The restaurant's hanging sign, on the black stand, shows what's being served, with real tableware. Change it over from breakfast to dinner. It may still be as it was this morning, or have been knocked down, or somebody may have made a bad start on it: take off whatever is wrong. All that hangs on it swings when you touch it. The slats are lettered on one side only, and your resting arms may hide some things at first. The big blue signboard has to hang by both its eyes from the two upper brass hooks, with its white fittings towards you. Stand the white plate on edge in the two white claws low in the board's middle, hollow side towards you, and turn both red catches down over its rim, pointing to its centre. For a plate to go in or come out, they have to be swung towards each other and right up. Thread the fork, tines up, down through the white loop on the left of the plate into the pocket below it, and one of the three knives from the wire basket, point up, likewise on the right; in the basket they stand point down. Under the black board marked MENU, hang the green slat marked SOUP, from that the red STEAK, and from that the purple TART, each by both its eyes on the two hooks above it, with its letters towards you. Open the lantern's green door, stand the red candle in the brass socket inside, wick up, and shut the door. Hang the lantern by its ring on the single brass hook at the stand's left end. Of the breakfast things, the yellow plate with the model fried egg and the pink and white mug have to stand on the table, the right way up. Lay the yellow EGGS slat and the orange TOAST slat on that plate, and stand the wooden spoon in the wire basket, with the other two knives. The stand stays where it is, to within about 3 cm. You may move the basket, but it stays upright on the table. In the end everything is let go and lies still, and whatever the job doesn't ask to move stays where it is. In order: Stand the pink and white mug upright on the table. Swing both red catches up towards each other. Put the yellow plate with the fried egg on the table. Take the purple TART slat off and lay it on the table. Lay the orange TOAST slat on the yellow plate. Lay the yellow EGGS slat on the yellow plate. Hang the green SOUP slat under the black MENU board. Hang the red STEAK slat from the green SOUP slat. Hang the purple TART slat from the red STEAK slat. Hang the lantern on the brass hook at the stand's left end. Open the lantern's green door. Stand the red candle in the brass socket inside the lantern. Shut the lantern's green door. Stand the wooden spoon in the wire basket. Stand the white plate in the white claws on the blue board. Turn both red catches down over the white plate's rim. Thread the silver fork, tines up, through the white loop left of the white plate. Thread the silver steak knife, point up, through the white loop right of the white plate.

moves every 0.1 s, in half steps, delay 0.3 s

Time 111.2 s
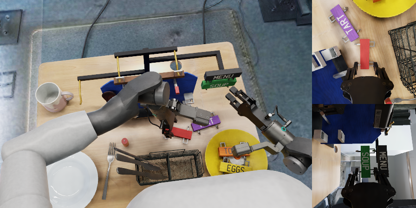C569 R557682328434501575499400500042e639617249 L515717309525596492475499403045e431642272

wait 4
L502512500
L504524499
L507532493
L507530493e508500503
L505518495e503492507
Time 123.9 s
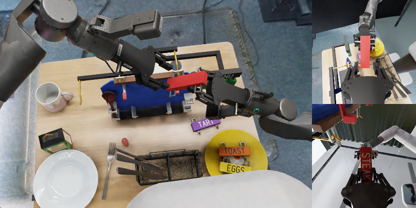C569 R520638315408463515484500401030e634625257 L508636317579560486483499401043e404608267

R532538505469506505490
R534540504466504506490
R536542502466506508490
R535546506464508508490 Le498482498
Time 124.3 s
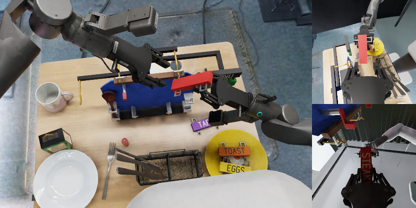C569 R525642317411462524480485403030e635624255 L507635317579560486483499401043e403605266

R534548506464506508490 Le498480498
R532546505466506508490
R530548505464506508490
R526550504464506508490
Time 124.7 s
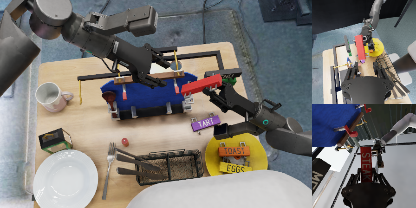C569 R533651318415464539478457412030e636623252 L507635317579559486483499401043e403603266

R524552504466508508490
R522552504466508510490
R520552501465506512490 Le498484498
R518552501465506512490 Le498482498
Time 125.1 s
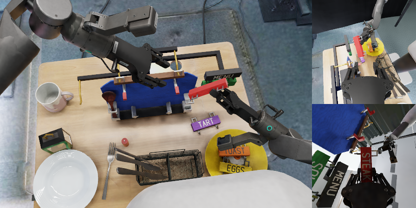C569 R539660320420470552477435428030e637624250 L507635317579560486483499401043e403602266

R518552501465506512490
R518552501467506513490
R520552503467508513490
R520552503467508515490e498516486
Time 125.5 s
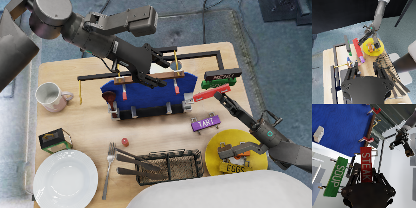C569 R543669321425476562480419445030e637625249 L507635317579559486483499401043e403600265

R520552503467508515490e496516485
R521550506469510515490 Le500486498
R521550506469510513490 Le500484498
R517546505471508513490
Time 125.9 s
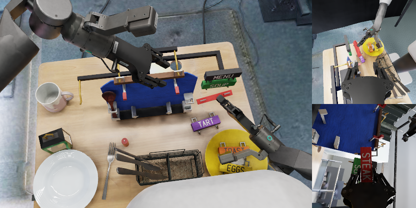C569 R547680322431485571487406468030e636627247 L507635317579560486483499401043e403600265

R515540505476506512490
R510528502483504507490
R507520507489504504490
R504516513491502505490
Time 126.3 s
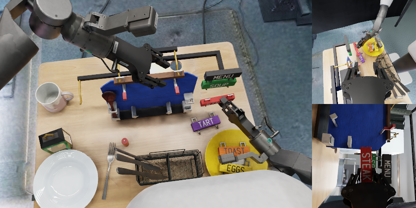C569 R552691324438495578496400491030e635629246 L507635317579560486483499401043e403598265

R504514513491502505490
R503504509 Le500486498
R498500510 Le500484498
R496500511
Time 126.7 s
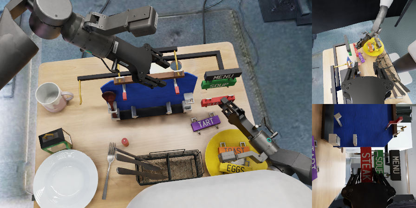C569 R553694325439499579499400498030e635630246 L507635317579560486483499401043e403598265

R498498514
R498498514
R498500514
R498500510
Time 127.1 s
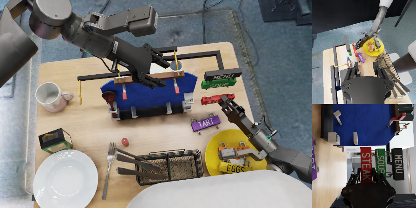C569 R553695328440500580500400499030e635631247 L507635317579560486483499401043e403596265

R499498506
hold
hold
hold
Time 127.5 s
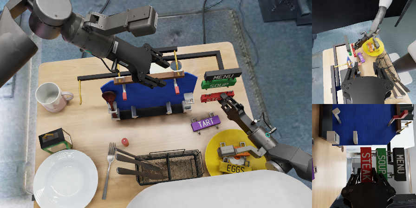C569 R553695329440500580500400499030e634632247 L507635317579560486483499401043e403596265

R497498508498504500490
R495498515498510500490
R491496517500508502490
R491498515
R495498515
R499498516
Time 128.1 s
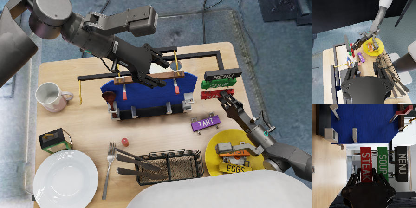C569 R553695332443501582499400500030e634632248 L507635317579560486483499401043e403596265

R498500512
R498500510
R499500506
R501500504
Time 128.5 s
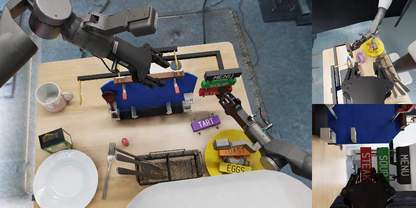C569 R552695334444501583500400500030e633634248 L507635317579560486483499401043e403596265

hold
R500500502
R498502502
R498504502
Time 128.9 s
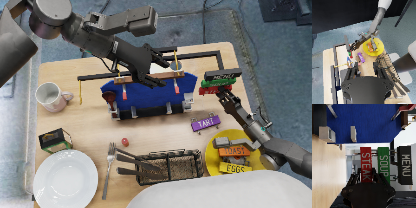C569 R552695335444501583500400500030e633634249 L507635317579560486483499401043e403596265

R500504500
R500504498
R500508498
R499510496
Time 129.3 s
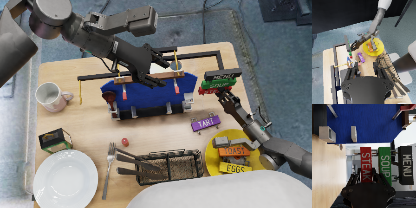C569 R552695336444500583500400500030e632635249 L507635317579560486483499401043e403596265

R499508496
R499506494
R499502496
R499502496
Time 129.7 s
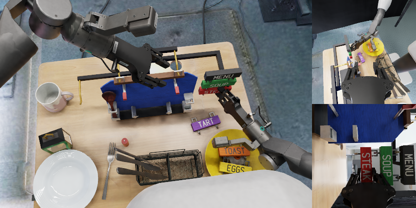C569 R552696336444500583500400500030e632635249 L507635317579560486483499401043e403596265

R499502496
R499502496
R499502496
R499502496
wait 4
R500502500500500500514
R500500500500500500513
R500500500500500500511
hold
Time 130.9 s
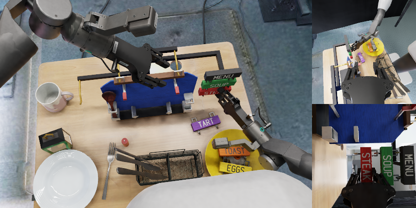C569 R552697335444500583500400500030e632635249 L507635317579560486483499401043e403596265

hold
hold
hold
hold
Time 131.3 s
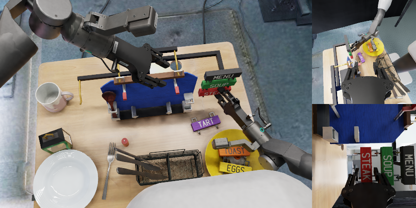C569 R552697335444500583500400500042e632635249 L507635317579560486483499401043e403596265

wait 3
R511500484
R522500467
R527506460494500499500
R525508460490500500500
R520512469481498503500
R512520476471494503500
R509520483465494504500
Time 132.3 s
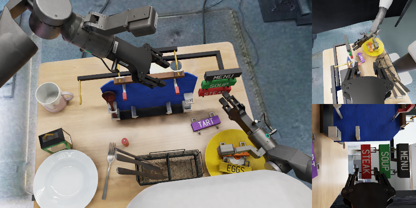C569 R556697329444502583500400502042e634632247 L507635317579560486483499401043e403596265

R508518489465494504500
R505516493465494504500
R507516495465494504500
R505514497467494504500
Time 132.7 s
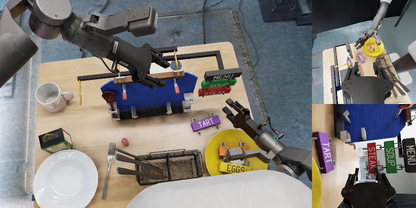C569 R559702324440521577502404527042e638623245 L507635317579560486483499401043e403596265

R504514499467494502500
R504514501465494502500
R504512503467492502500
R503512507467492502500
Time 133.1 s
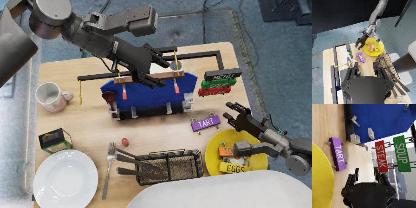C569 R560707322436537568503413550042e639618245 L507635317579560486483499401043e403596265

R507514509467492500500
R504512511467492500500
R502512511467492500500
R500510510467490502500
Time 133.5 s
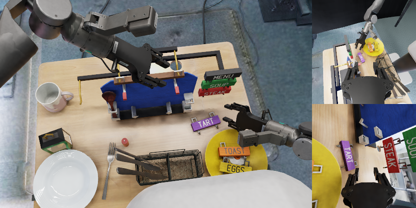C569 R560711321432552551500430571042e640616246 L507635317579560486483499401043e403596265

R500508510467490502500
R502508513469490503500
R500506510469488503500
R498508510469488503500e475546530
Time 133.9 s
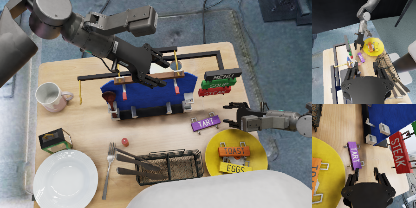C569 R560714321428562530494451587042e638619250 L507635317579560486483499401043e403596265

R494506509469488503500e470548533
R487510504469486501500
R483510503472484499500
R488504508486492502500
